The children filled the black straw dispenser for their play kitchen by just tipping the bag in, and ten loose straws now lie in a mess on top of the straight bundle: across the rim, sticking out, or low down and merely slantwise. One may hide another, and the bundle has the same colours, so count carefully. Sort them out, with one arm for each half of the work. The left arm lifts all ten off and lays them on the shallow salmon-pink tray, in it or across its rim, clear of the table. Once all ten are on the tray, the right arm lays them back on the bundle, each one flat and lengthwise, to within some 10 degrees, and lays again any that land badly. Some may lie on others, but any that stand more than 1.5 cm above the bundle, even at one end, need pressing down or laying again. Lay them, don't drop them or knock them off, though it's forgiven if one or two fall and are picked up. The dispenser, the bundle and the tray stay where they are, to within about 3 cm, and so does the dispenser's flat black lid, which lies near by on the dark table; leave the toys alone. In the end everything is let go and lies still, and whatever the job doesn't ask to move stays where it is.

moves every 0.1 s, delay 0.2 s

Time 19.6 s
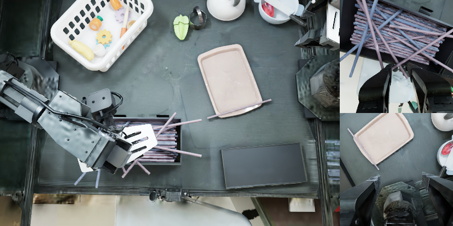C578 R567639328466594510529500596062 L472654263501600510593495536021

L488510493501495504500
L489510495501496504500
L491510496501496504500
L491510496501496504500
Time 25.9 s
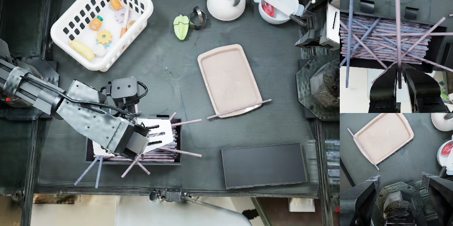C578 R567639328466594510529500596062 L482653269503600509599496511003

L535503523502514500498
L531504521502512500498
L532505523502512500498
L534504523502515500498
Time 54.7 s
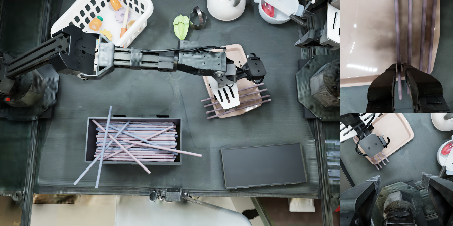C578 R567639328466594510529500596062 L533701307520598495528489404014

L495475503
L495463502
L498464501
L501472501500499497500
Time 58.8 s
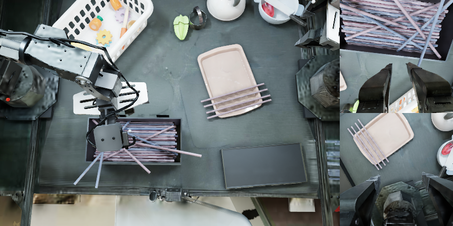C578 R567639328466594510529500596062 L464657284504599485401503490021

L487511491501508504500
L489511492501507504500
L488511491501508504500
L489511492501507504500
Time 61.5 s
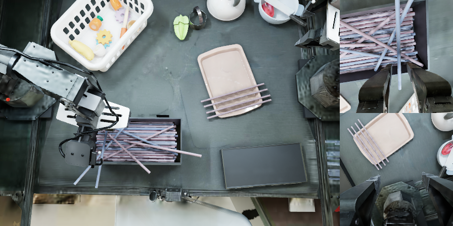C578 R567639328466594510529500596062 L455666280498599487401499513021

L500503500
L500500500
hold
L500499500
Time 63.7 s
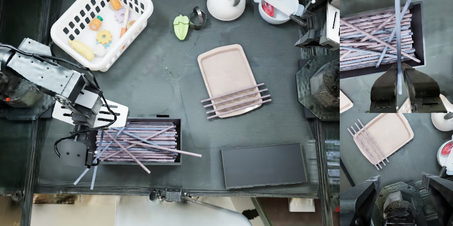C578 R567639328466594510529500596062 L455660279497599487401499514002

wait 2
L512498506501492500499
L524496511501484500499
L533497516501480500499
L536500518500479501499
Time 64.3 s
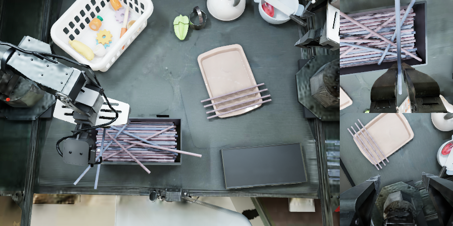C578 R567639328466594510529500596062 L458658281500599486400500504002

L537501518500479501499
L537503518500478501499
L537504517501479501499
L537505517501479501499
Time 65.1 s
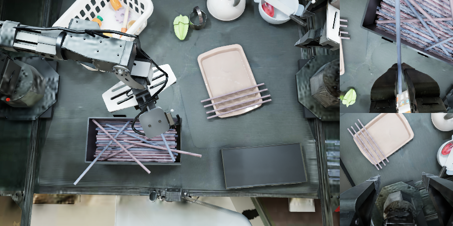C578 R567639328466594510529500596062 L484658293506599488413499451002

L536511518500479500499
L536512518501479500499
L535515517501479500499
L534516516501479500499
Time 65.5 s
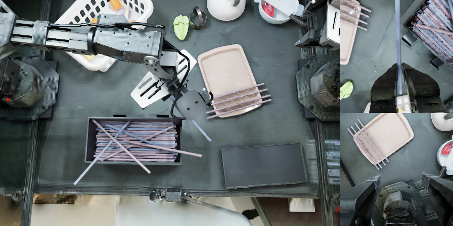C578 R567639328466594510529500596062 L496662298509599490430499429002

L534518516501479500499
L533519517501479499499
L531522516501479500499
L530523515501479499499
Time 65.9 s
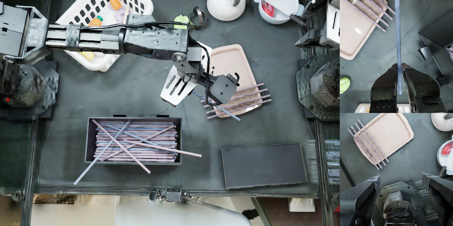C578 R567639328466594510529500596062 L508668303511599493452499412002

L528526514501479499499
L527527513501479499499
L524528512501480499499
L522530512501480499499
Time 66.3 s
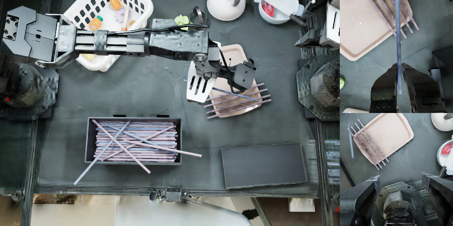C578 R567639328466594510529500596062 L518678308512599496478498402002

L520531511502479499499
L518534510502479499499
L515534508502479499499
L513535507501479499499
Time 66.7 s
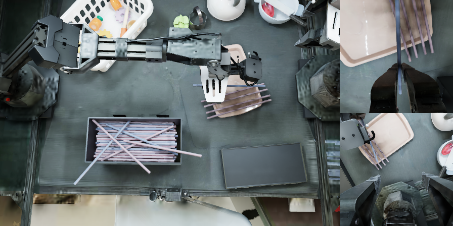C578 R567639328466594510529500596062 L525690311512599500506499400002

L510529506501485498499
L508524506502490499499
L505513504502496499499
L503505503
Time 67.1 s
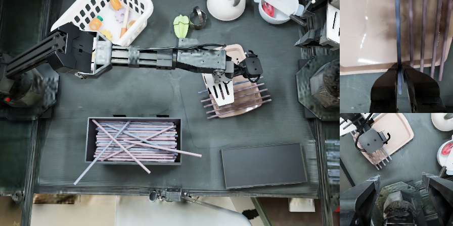C578 R567639328466594510529500596062 L528701312512599502527499404002

L502499501
L501498502
L501497502501500499514
L501497502501500499511
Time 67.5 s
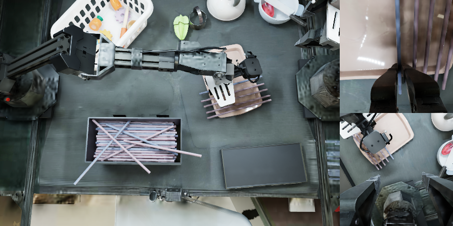C578 R567639328466594510529500596062 L529703312512599503528499404002

L500492502501500499507
L498486502
L497472500
L496459500
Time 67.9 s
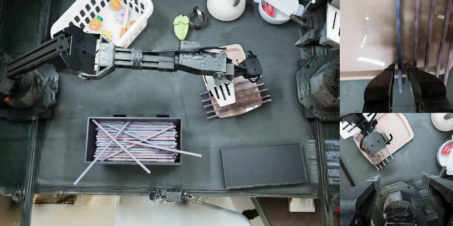C578 R567639328466594510529500596062 L529703312512599503528500404012

L499462499
L502471499500500497500
L503481499
L503484499500501497500
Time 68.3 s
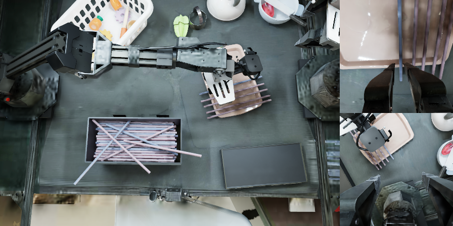C578 R567639328466594510529500596062 L527697313510599504528501404012

L503486498500501497500
L503486499
L503488499
L502491499
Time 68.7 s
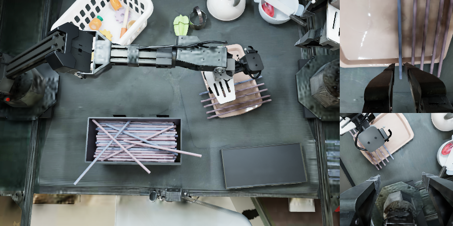C578 R567639328466594510529500596062 L527695313511599504528500404012

L500495499
L500498499
hold
hold
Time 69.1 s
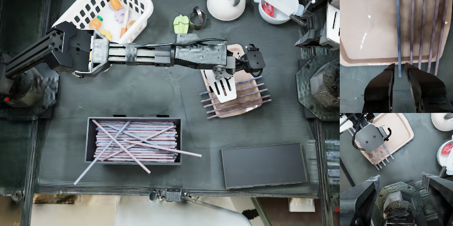C578 R567639328466594510529500596062 L528693313513599504528500404012

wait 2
L492487496500507500500
L483474491500515500500
L472461485500518499500
L464458478499519498500
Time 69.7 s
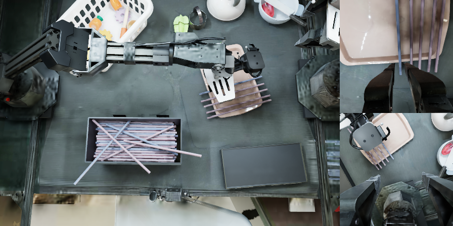C578 R567639328466594510529500596062 L525688312513599503520500402012

L456460473499520498509
L451465471499520499509
L454476475500517500505
L460485477500514501500
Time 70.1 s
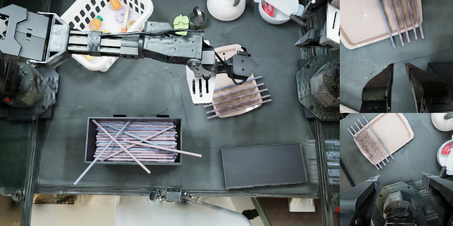C578 R567639328466594510529500596062 L511672305517599499495500400020

L463490480500512501500
L473497485500509502500
L474498485499509501500
L470500484499510502500
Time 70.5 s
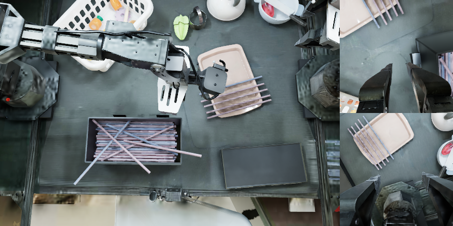C578 R567639328466594510529500596062 L498664298518598496480500402021

L465498480500512501500
L473501483500509501500
L473503483500509501500
L469504483500510502500
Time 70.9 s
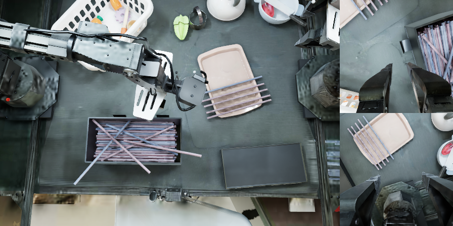C578 R567639328466594510529500596062 L488660293519598493468500405021

L464504480500512502500
L472505483500510502500
L472508482500510503500
L469511482500510503500
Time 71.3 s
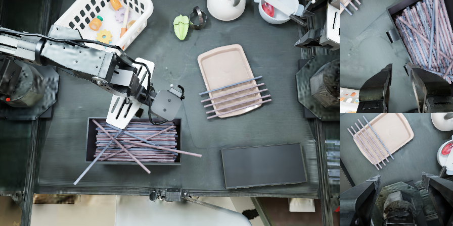C578 R567639328466594510529500596062 L477658287520598491456501410021

L466510480500512502500
L473511483501510503500
L476512485501508503500
L479515488501507503500
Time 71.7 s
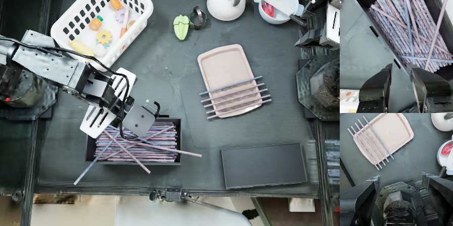C578 R567639328466594510529500596062 L466658282519597488445501417021

L482515488501506503500
L485515490501505503500
L487514491501504503500
L490513493501504503500
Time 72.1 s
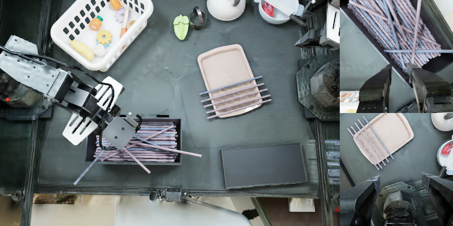C578 R567639328466594510529500596062 L459659278519597487439501421021

L491513494501503503500
L492514494501503504500
L492514494501503504500
L492514494501503504500
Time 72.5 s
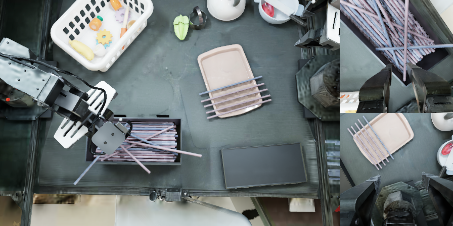C578 R567639328466594510529500596062 L456659277519597486436501423021

L495512495501502503500
L497512496502501503500
L499512497502501504500
L499512497502501504500
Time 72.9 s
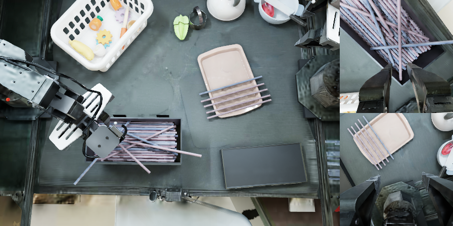C578 R567639328466594510529500596062 L454660276519597485434501425021

L499512498501500504500
L500512498501500504500
L500511498501500504500
L500508499
L500505500
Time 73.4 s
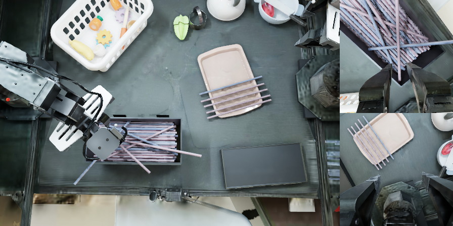C578 R567639328466594510529500596062 L454661275517598486434500425021

L500503500
hold
hold
hold
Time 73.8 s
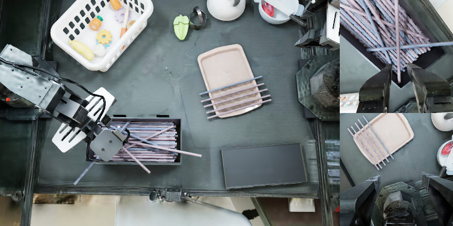C578 R567639328466594510529500596062 L454663275515598486434500425021

hold
L500512501
L500523500
L500519500
L500513500
L501511500
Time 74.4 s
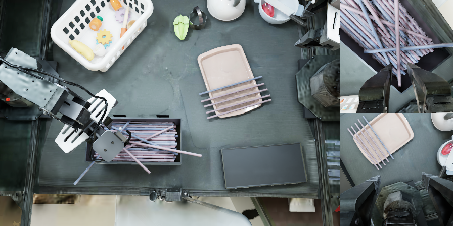C578 R567639328466594510529500596062 L454668275515598486434499425021

L501507500
L501502500
hold
L500499500
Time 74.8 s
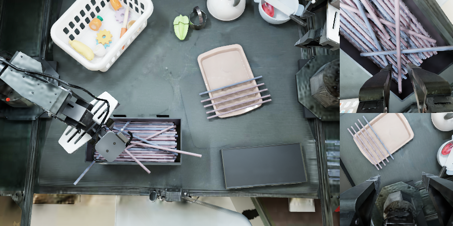C578 R567639328466594510529500596062 L454671275515598486434499425021

hold
L501498500
L501498500500500499480
L501498500500500499480
L501492500500500499492
L500486500
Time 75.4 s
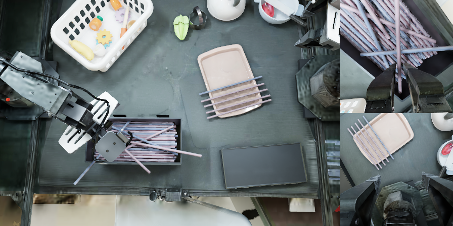C578 R567639328466594510529500596062 L454671275515598486434500425002

L501476499
L502469499
L502475499
L502484499
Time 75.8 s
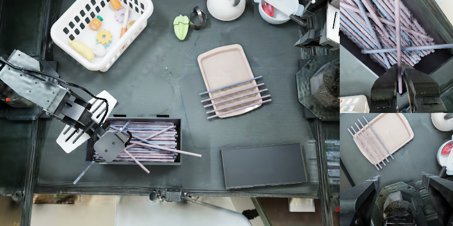C578 R567639328466594510529500596062 L453666275514598487433499426002

L502491499
L502492499
L502492499
L502493499
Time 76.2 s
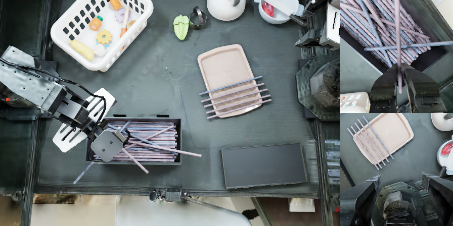C578 R567639328466594510529500596062 L453664275514598487433499426002

L501495499
L501497499
hold
hold
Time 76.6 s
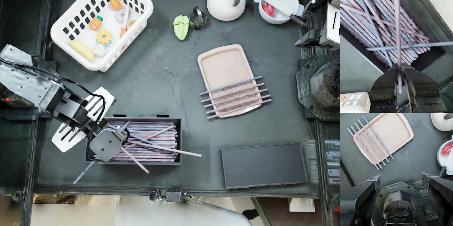C578 R567639328466594510529500596062 L454662275515598486434500425002

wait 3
L513499507500494501499
L526499515501488502499
L523501516501489502499
L526504519501490502499
